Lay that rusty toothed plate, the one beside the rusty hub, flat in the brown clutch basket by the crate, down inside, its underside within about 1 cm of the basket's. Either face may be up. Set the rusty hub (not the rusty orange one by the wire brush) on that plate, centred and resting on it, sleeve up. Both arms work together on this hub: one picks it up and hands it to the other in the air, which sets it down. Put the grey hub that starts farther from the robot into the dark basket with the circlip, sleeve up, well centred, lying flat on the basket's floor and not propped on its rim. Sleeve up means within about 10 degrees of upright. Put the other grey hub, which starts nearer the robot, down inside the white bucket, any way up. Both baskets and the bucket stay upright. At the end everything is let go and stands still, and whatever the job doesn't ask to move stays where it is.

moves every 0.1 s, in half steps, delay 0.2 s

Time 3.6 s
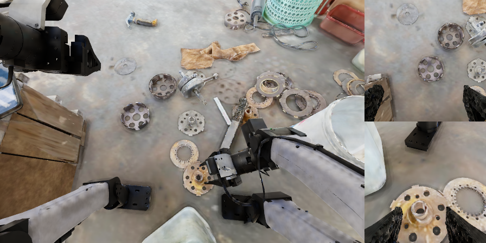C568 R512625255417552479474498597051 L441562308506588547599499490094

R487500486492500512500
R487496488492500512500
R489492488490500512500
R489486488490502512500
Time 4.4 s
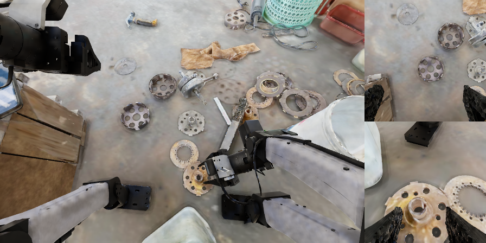C568 R511629255417551478473496596051 L441562308506588547599499490094

R495488487489502506500
R497492486491500504500
R498494490492500502500
R500498492
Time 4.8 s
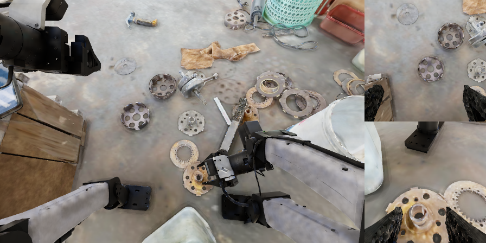C568 R510627255414547478474497596051 L441562308506588547599499490094

R501500496
hold
hold
hold
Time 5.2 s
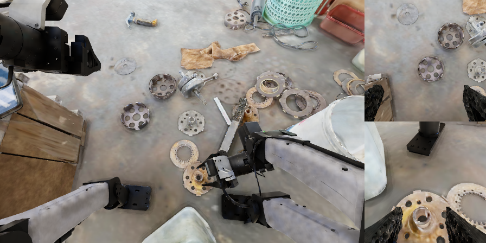C568 R510626254414546477474500596051 L441562308506588547599499490094

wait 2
R502506502
R502512500
R504522499
R504530501
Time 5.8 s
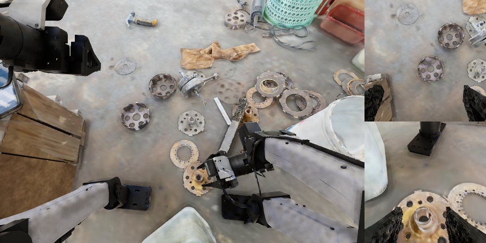C568 R510627253414545476473501596051 L441562308506588547599499490094

R504528507508500498500
R501526514512500499500
R502526518514500499500
R501526516512500499500
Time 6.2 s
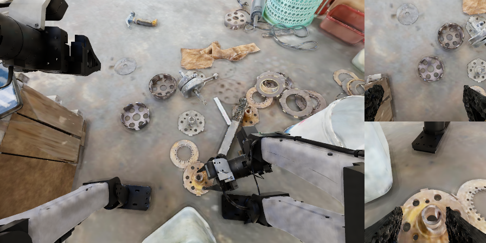C568 R510630251414544473473505596051 L441562308506588547599499490094

R503526514512500499493
R503526514512500499493
R501524514512500499492
R501520516512502499495
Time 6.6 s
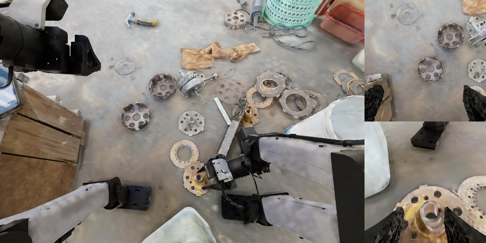C568 R510632251414544473473505596046 L441562308506588547599499490094

R501514516512502499500
R501510514510502498500
R501510514510502498500
R503508514508502498500
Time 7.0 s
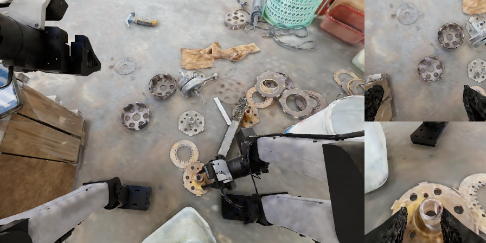C568 R510634251414545474472503596040 L441562308506588547599499490094

R503508514508502498500
R503506512506502499500
R502506510
R501504506
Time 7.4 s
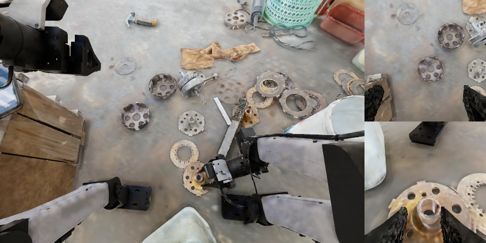C568 R510634252414545475472501596040 L441562308506588547599499490094

R502504502
hold
hold
hold
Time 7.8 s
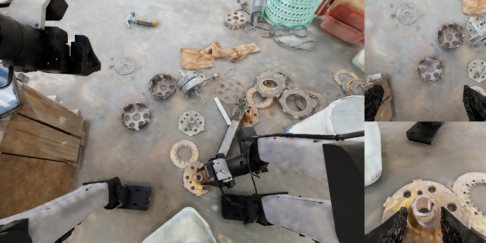C568 R510635253414546477473499596040 L441562308506588547599499490094

hold
hold
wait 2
R500498500500500500460
R500498500500500500460
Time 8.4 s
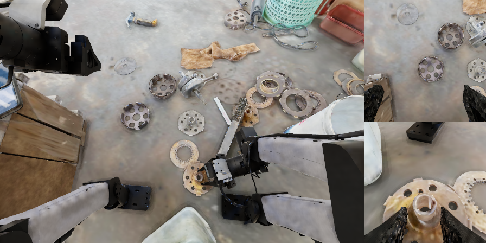C568 R510635253414546476473499596040 L441562308506588547599499490094

R500498498500500500478
R500498498500500500478
R500498498500500500478
R500490498
R500480498
R500452500 L509508496498498500500
R498424500498504502490 L517516492496496499500
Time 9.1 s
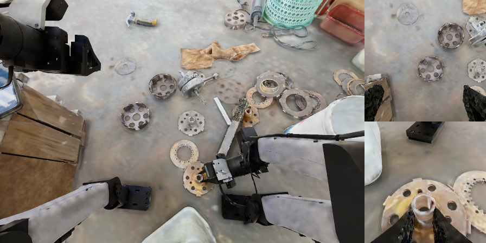C568 R510635253415547477473499596023 L441562308506588547599499490094

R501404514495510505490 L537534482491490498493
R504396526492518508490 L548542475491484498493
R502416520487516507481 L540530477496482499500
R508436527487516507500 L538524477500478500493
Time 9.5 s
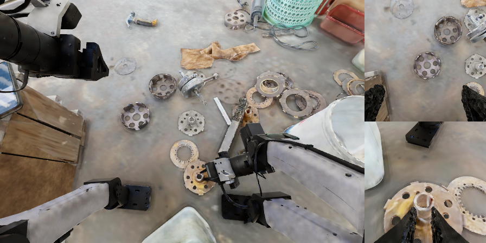C568 R512627255415550481475495597010 L446568307507591541599497489090

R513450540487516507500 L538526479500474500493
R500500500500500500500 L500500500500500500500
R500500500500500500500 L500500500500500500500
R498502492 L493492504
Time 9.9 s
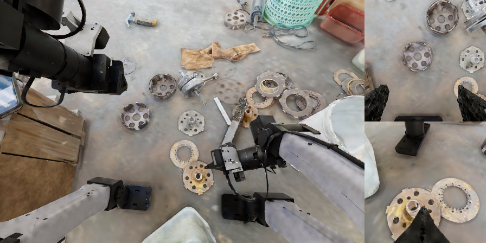C568 R514620260414549487484499599000 L455575302506594535600496492082

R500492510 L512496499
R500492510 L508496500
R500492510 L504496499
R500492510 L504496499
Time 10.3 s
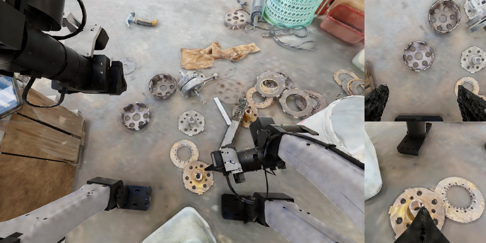C568 R514621258414549485484501599000 L453575302505594535600497493082

R495494507506498501519 L504496499
R493496504507494503519 L502496500
R487502497505490503534 L502496500
R482508494505486505521 L502496500
R479520490505484505518 L500496500
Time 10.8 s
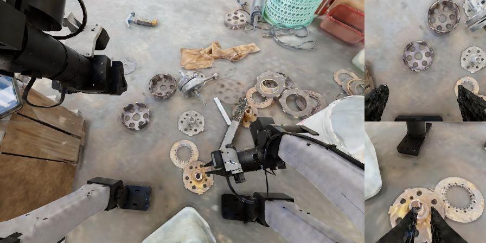C568 R514621258414549485483501599024 L453575302505594535600497493082

R479528490506486507508 L500496500
R482538492506490507500 L500496500
R484540493506492507500 L500496500
R486530501506496507500 L500496500
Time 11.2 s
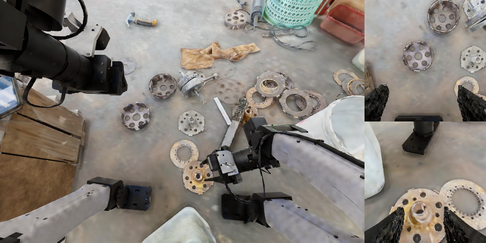C568 R512624256415549479476500597047 L454575302505594535600497493082

R489524505506498507500 L500496500
R489522505506498509500 L500496500
R490522500504498507500 L500496500
R489518498504498507500
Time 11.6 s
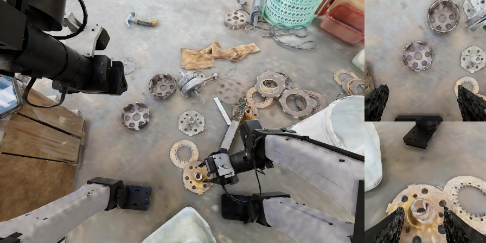C568 R511629256416549478474499597047 L454575302505594535600497493082

R490516500504498507500
R489516498504498507500 L500496500
R489516498502498508500
R489512496502498508493
